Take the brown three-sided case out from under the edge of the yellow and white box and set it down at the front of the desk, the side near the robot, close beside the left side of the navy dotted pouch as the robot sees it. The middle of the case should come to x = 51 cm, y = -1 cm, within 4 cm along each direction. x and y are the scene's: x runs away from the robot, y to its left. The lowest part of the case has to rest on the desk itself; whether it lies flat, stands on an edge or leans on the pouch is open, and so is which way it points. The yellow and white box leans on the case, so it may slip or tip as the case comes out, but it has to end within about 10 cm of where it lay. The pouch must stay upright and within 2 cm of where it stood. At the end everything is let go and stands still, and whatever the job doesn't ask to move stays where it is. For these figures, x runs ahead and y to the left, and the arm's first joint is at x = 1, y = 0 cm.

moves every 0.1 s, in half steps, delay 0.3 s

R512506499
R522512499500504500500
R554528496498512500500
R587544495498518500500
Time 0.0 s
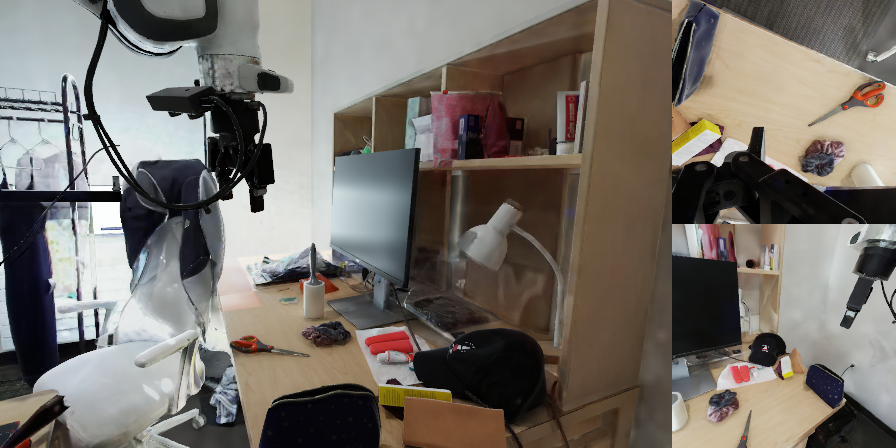C509 R461517388498598520428485567088e367432304

R627564492494532501500
R658578493491542504500
R679588494489552505500
R690596496487556505500
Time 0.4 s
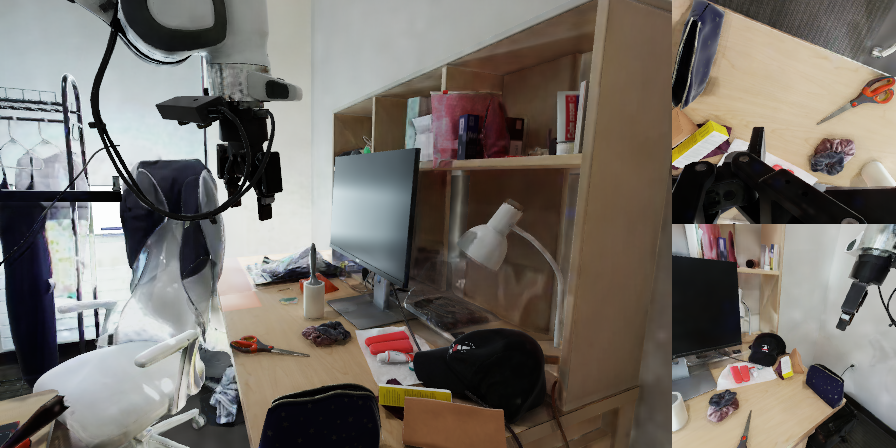C509 R466521387499598520431485571088e371431307

R692600497485562505500
R692604497483564506500
R690606498482566504500
R688608498484566504500
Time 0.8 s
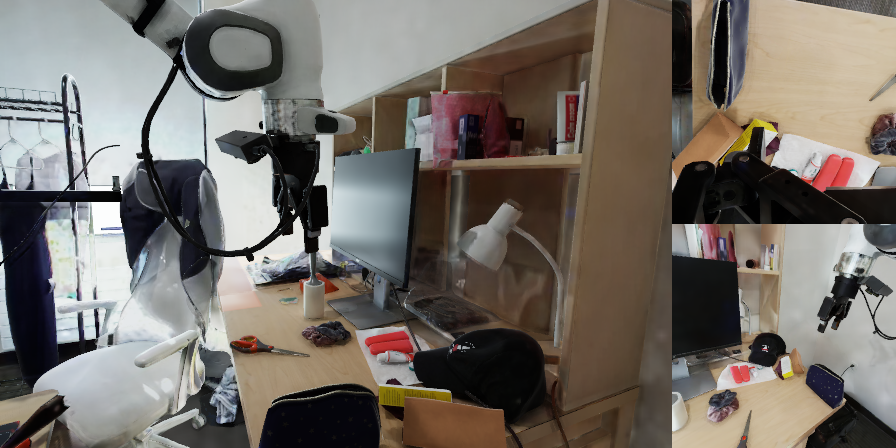C509 R490536384501599516455487588088e390430321

R686612499484564504500
R686614497484562504500
R682620498486558501500
R678624499486552501500
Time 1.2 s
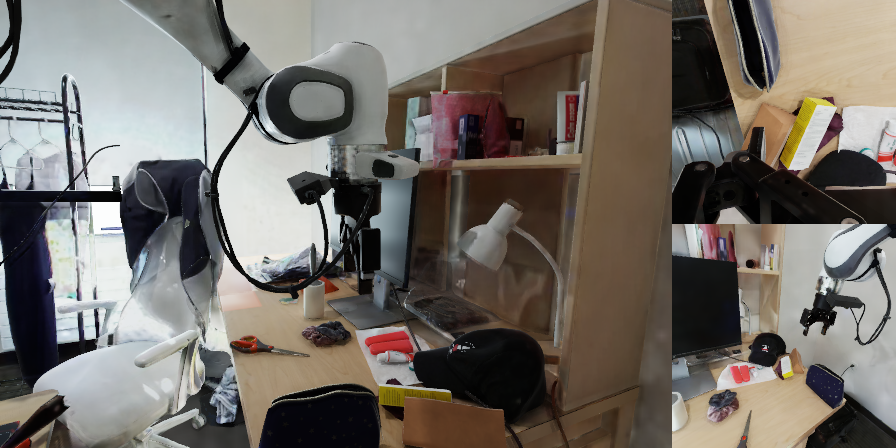C509 R513551383501600508486492599088e412437335

R656618501490540502500
R638608503494530501500
R602580508497520503500
R576554507499512504500
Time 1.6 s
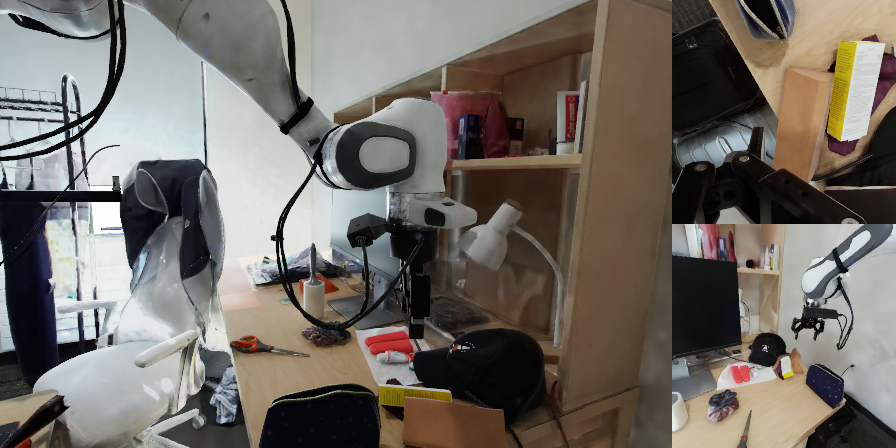C509 R533567381502600502510498599088e429450344

R547524510501508504500
R531504509501506504500
R518492508
R512490508
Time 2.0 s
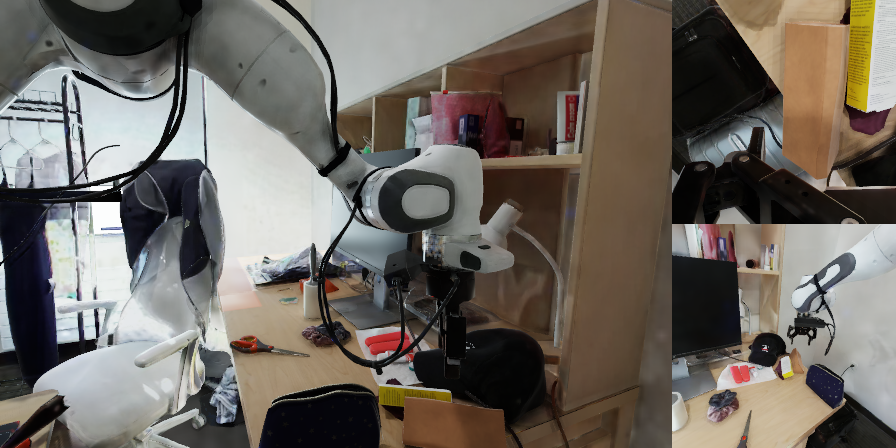C509 R546581380502600499519501598088e441464349

R510490506
R507494505
R507496503
R504500501
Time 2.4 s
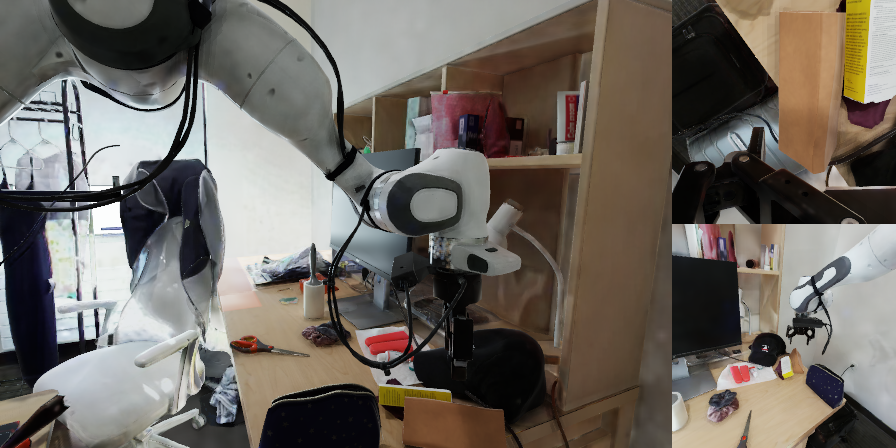C509 R549581381502600499520501598088e443467349

hold
hold
hold
hold
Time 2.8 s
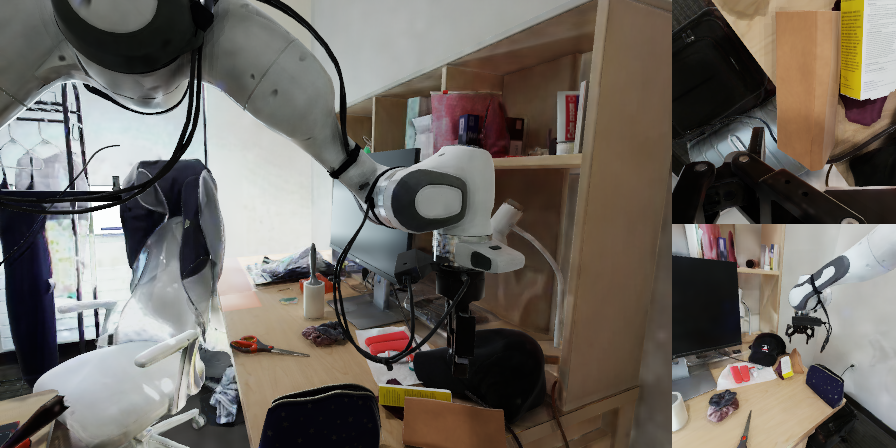C509 R549580382501600499522500598088e443468350

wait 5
R507508496504498499500
R517520492
R530558487514498497500
R542596486523496493500
R543632490523494493500
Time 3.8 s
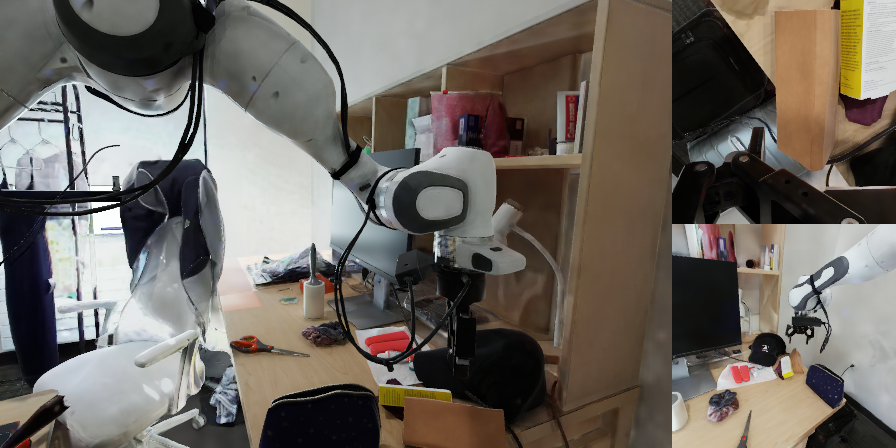C509 R550581381501600500522500598088e444469349

R537654494519494492500
R530638504513494493500
R523614513508494492500
R523576519506496492500
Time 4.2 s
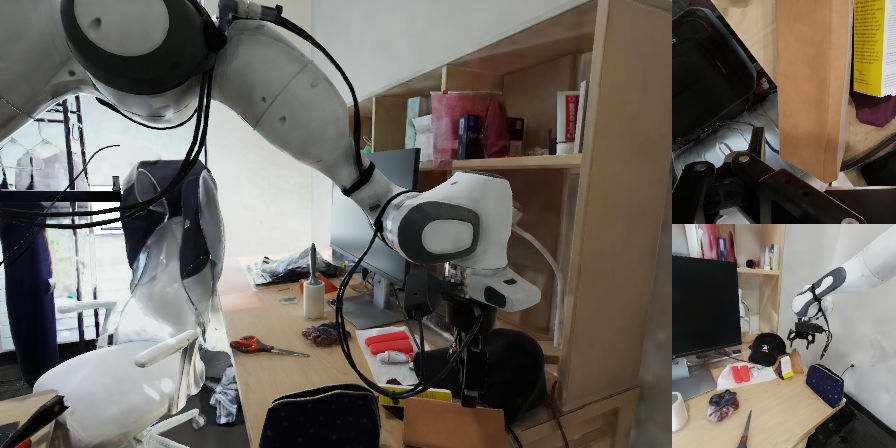C509 R553593378501600507523493597088e448474347

R521546520505496493500
R520522516505496493500
R519508512505496493500
R517504511505496493500
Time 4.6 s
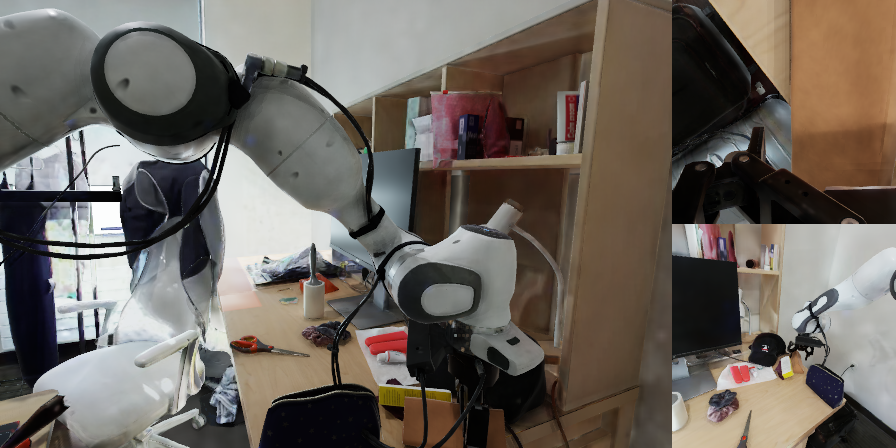C509 R553610377501600510523490597088e453484347

R514504509505496495500
R512504509505496495500
R512506508505496495500
R510506506503496495500
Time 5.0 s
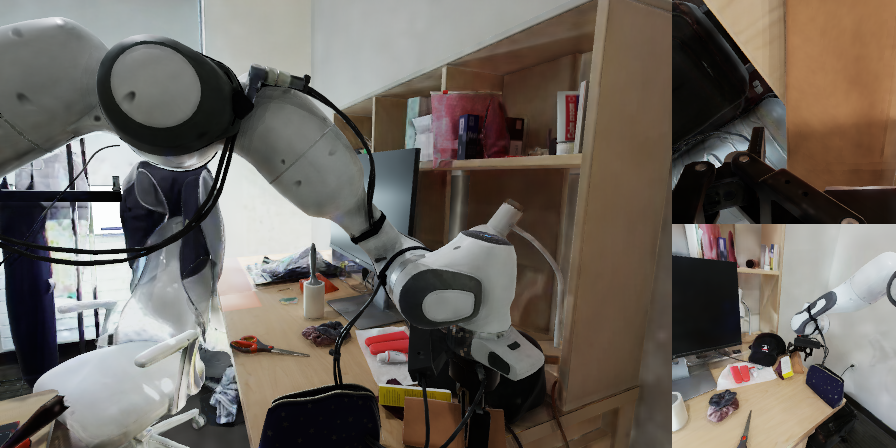C509 R554611378501600510522490597088e454486347

R507506505
R503502503
hold
hold
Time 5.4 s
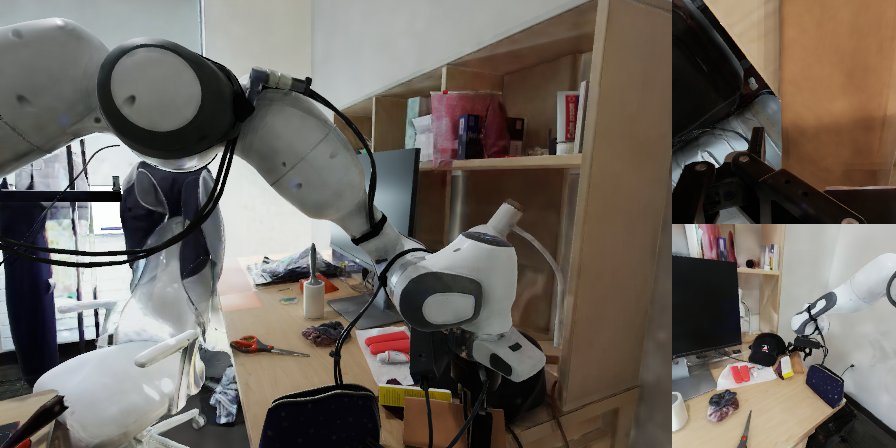C509 R556612379503599511521488597088e454487347

hold
hold
hold
hold
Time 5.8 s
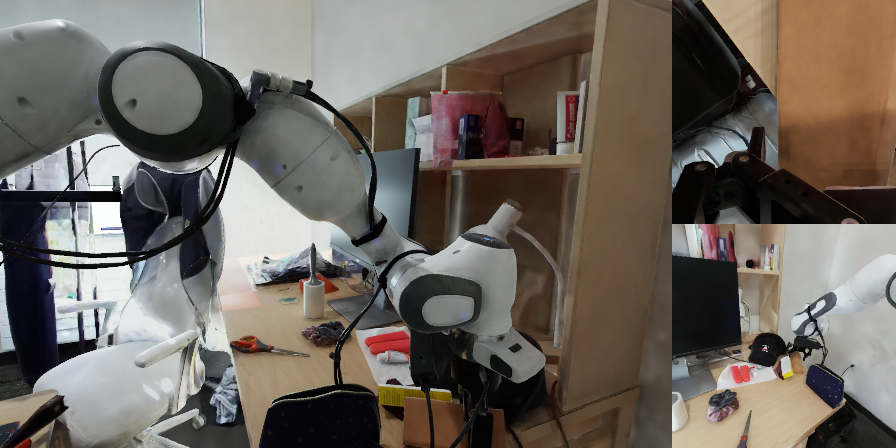C509 R556612379504599512520488597088e454487347

R498500498500500500460
R498500498500500500460
R498500498500500500460
R498500498500500500460
R498500498500500500460
R498500498500500500460
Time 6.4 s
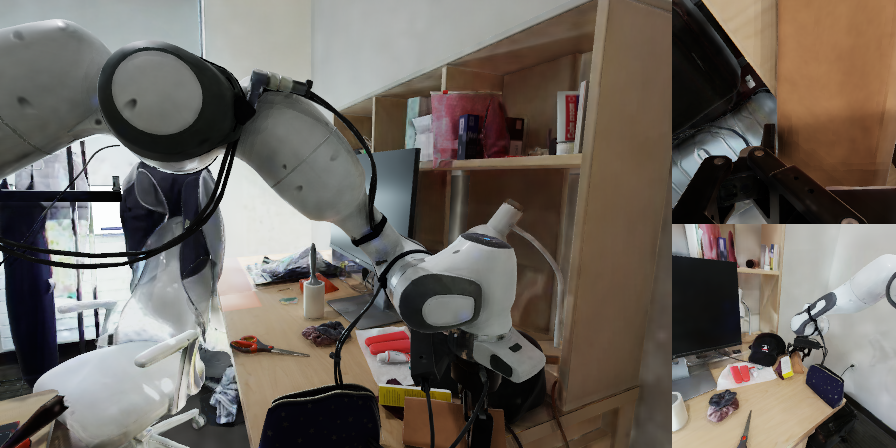C509 R556612379504599512520488597071e454487347

R498502498500500500460
R498500498500500500460
hold
hold
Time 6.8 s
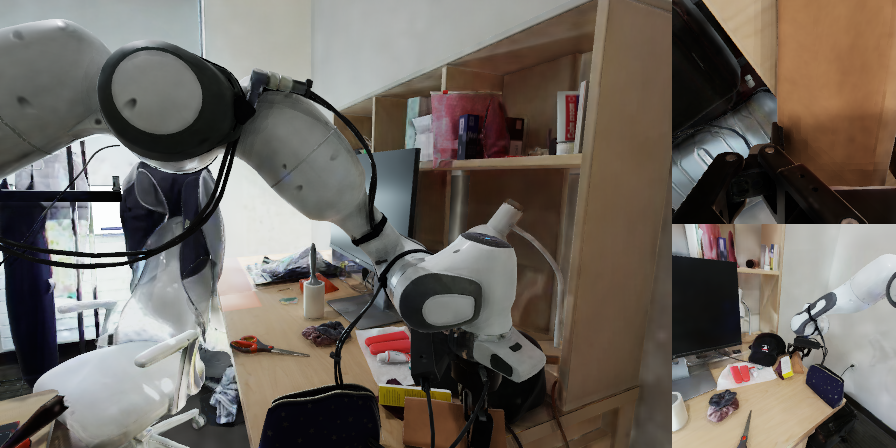C509 R556612379504599512520488597065e454487347

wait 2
R496494491
R496488484
R495476479
R496464474
R497438476
R496412484
R492376500
R482352510
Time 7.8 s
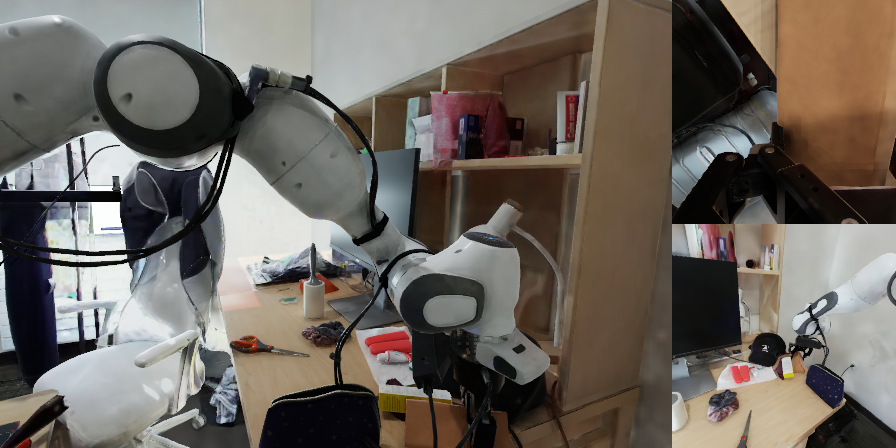C509 R557610376504599512520487597065e454485345

R460354532497500507490
R440366551495500507490
R411402576492494508490
R387432591487486507490
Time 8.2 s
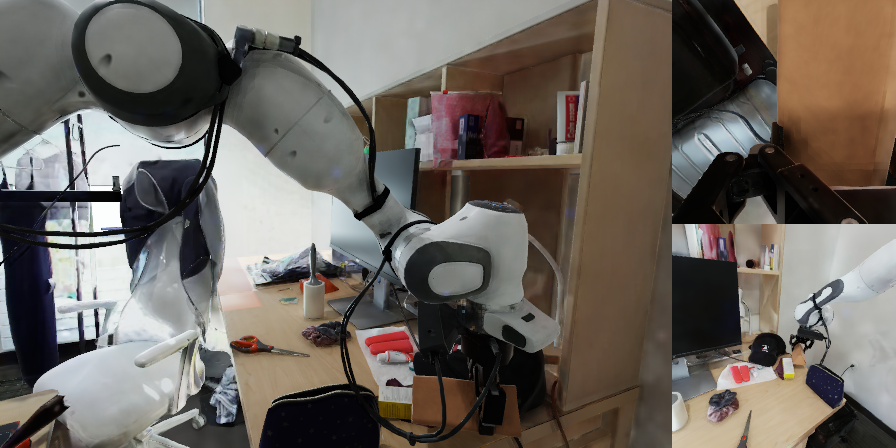C509 R559596377507599514519485597065e451478345

R367462590483474506490
R357478584480464504490
R347490559480456501490
R343494540481448498490
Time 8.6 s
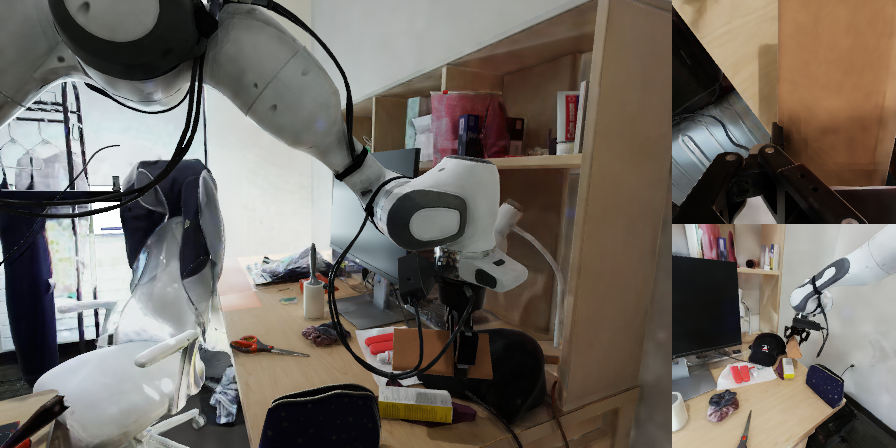C509 R550583391504599515513485598065e444468347

R338498508483444498490
R332502485485444497490
R336510457487450497490
R339518440487456495490
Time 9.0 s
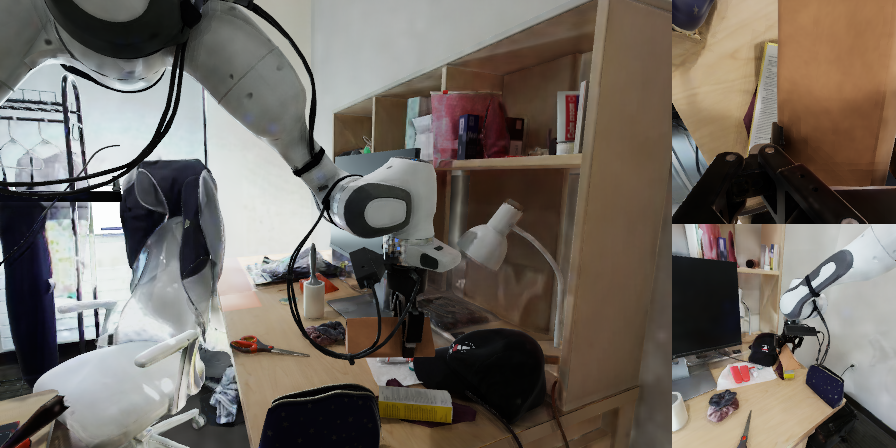C509 R526584405500600507487493599065e435459352

R359540431491470496490
R378560431493482495490
R417580441495492497490
R448594452497496497490
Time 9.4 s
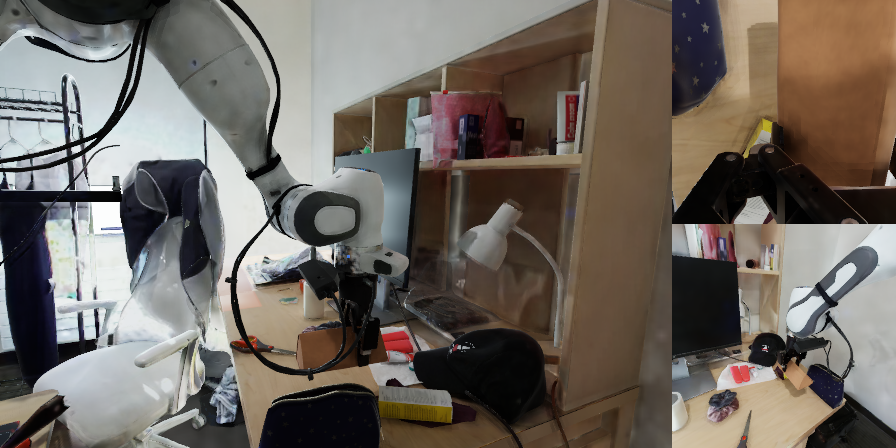C509 R506589402500600503467497594064e428452352

R479582470
R498572484
R509552494
R514536499
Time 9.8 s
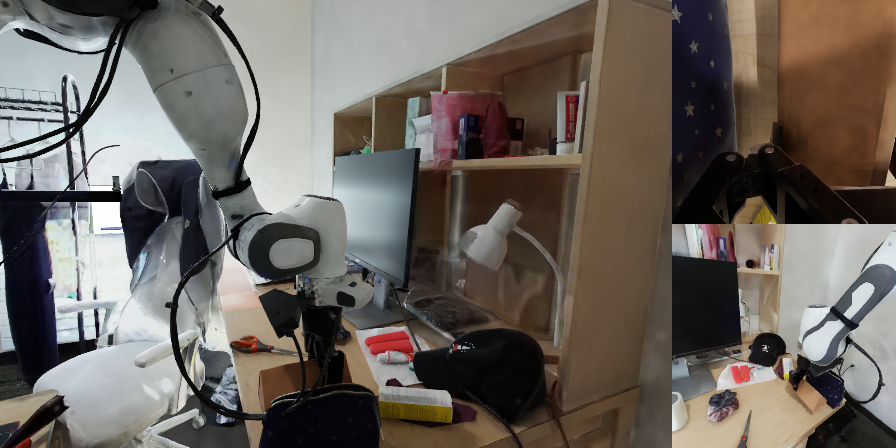C509 R492602393500600501462499592064e426451351

R515518503
R518508506
R518500508
R519500510
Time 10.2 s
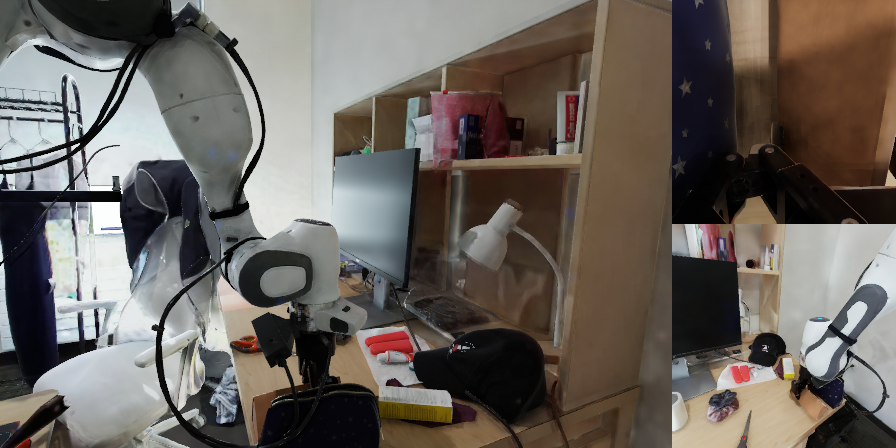C509 R491610390501600500461500592064e430455354

R518500508
R518500508
R516500507
R509502504
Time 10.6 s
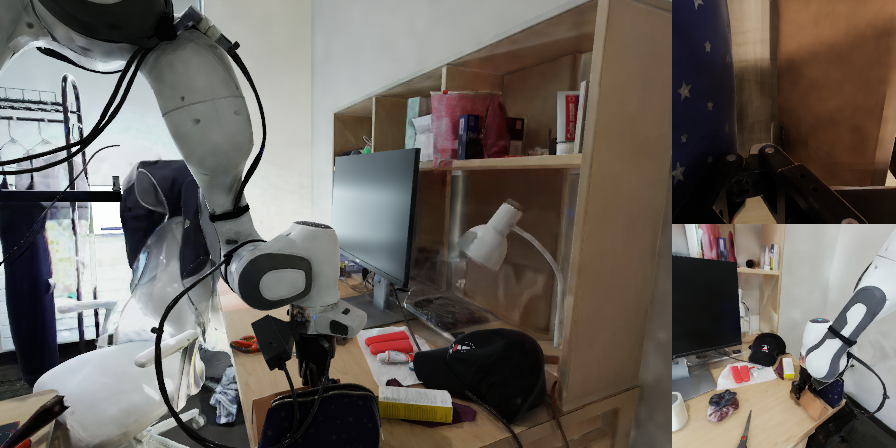C509 R491611391501600501461500592064e430455354

R504502501
R498502500
hold
hold
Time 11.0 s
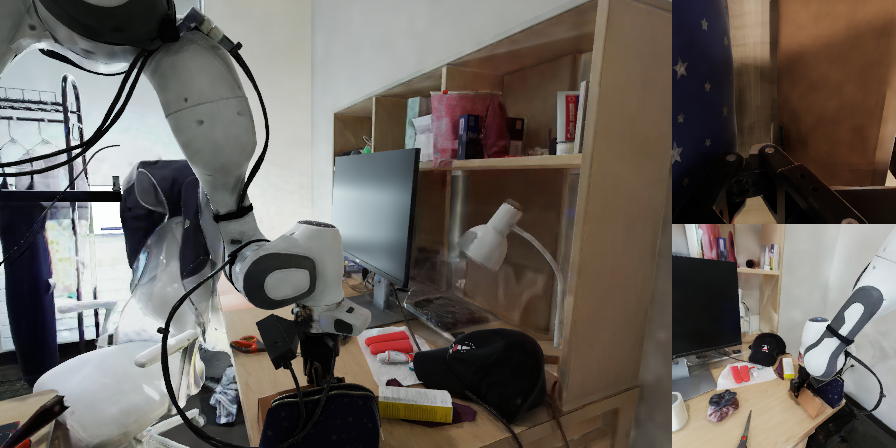C509 R493611391502600501462500592064e431456354

R498500498498500502515
R498498498498500502515
R498498498498500500515
R498496498498500500508
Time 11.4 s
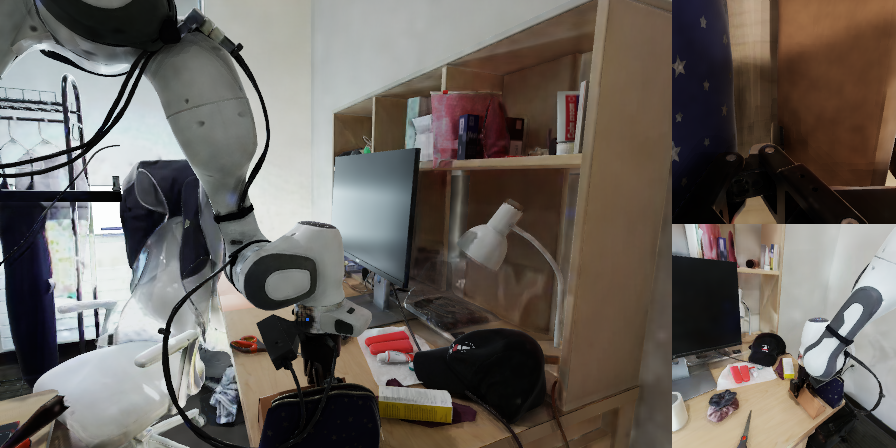C509 R493611392502600501462500592064e431456354

R498486498
R498476498
R498446498
R495416497
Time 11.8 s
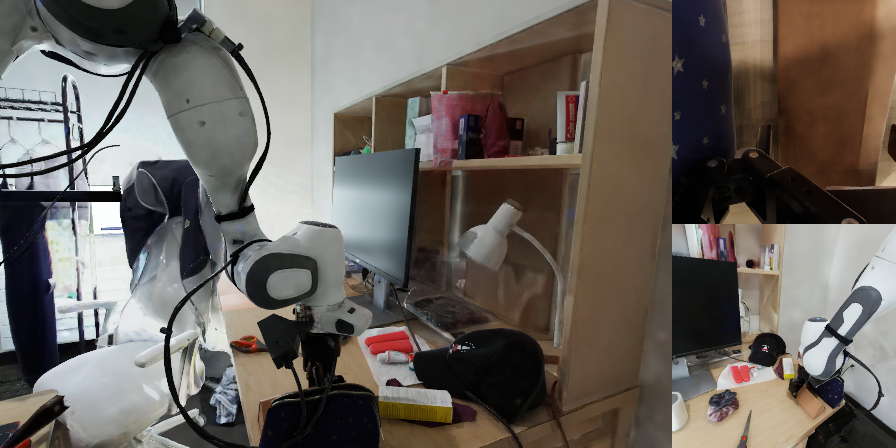C509 R493611392501600501461500592080e431456354

R494372499
R490338500
R482332502
R474340502
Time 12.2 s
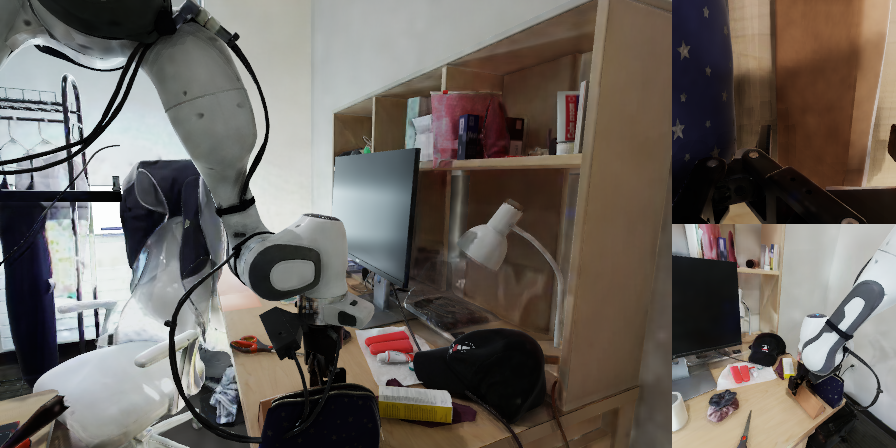C509 R494606393500600501461499592080e429454352

R469380499
R466416495
R471456490
R475482487
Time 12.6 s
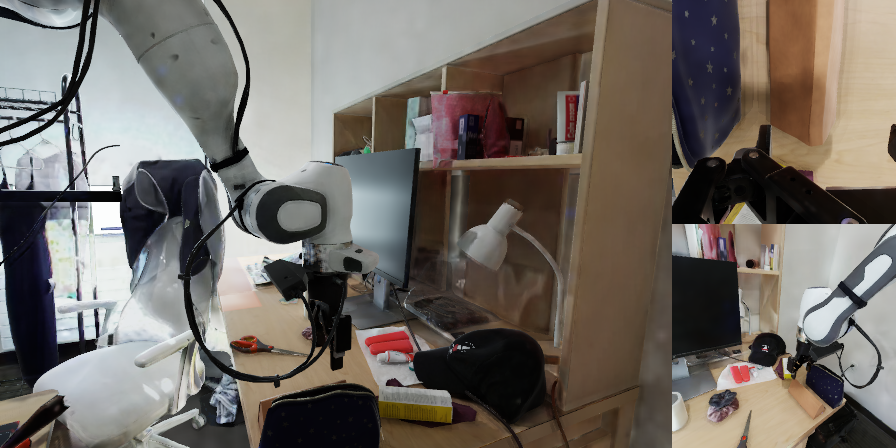C509 R495584396500600501460499592080e420444346

R480496484
R482498486
R485496487
R485496489
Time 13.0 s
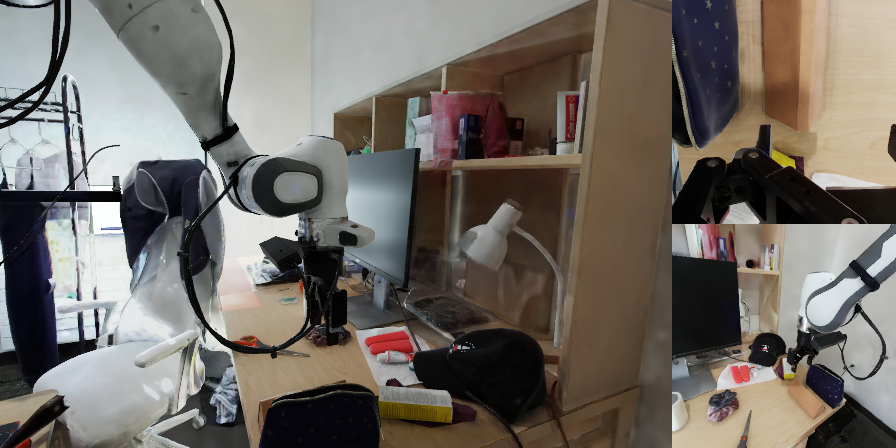C509 R494576397500600501460499592080e415440343

R486494491
R488494494
R493494497
R500496498
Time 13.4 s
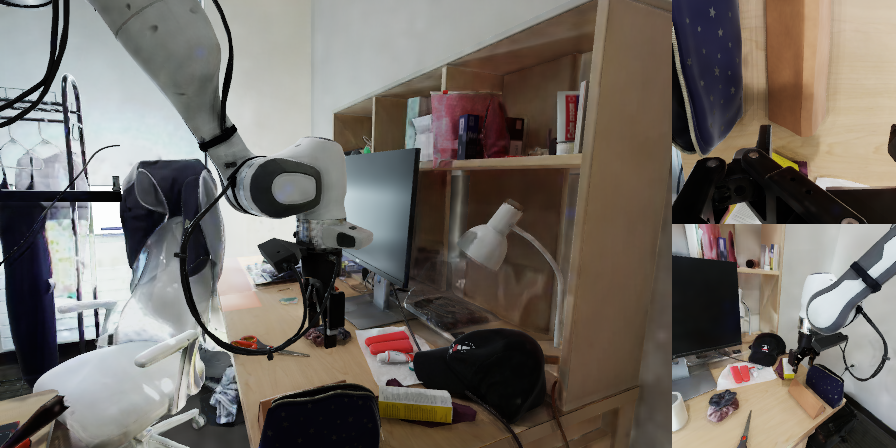C509 R492576395500600500461500592080e414440343

hold
R504502501
R505504503
R505504503
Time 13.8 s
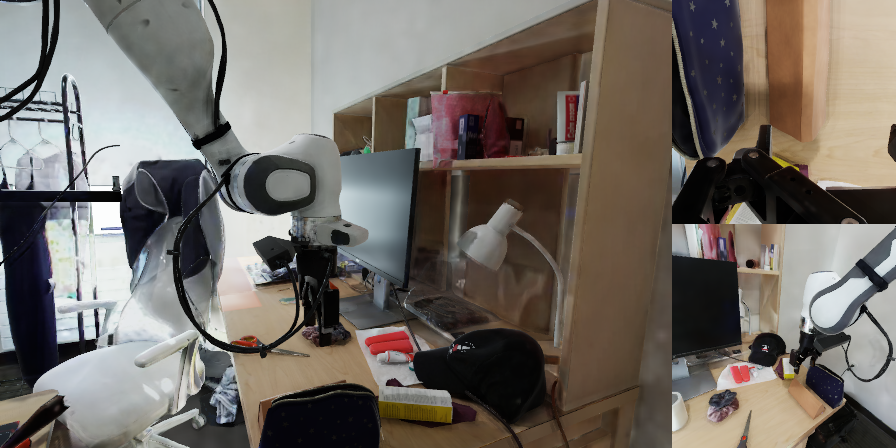C509 R491575395501600500462500592080e412439342

R505504503
R505504503
R503504503
R502504502
R502504502
R502504502
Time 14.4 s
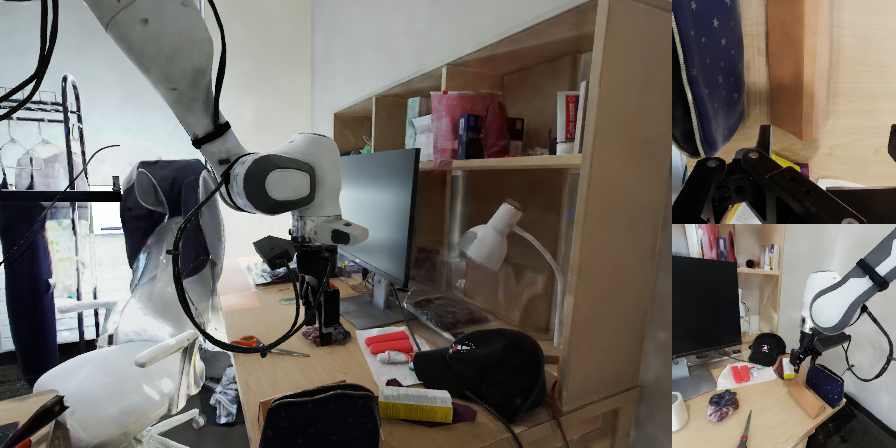C509 R491575395501600500462500592080e412439342

R502504502
R502504502
hold
hold
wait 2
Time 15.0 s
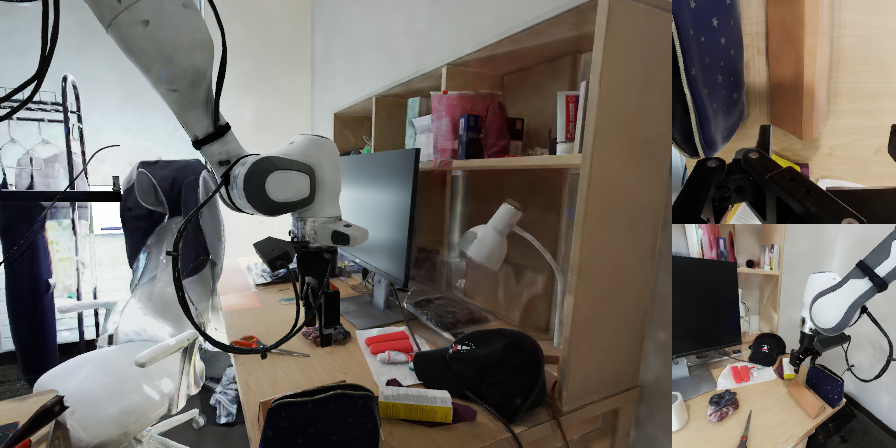C509 R491576395501600500462500592080e412439342

hold
hold
hold
hold
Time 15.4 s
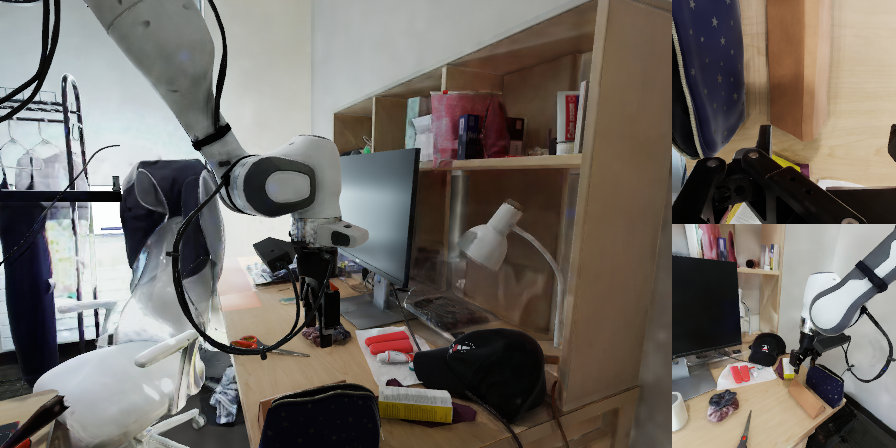C509 R491576395501600500462500592080e413439342

done
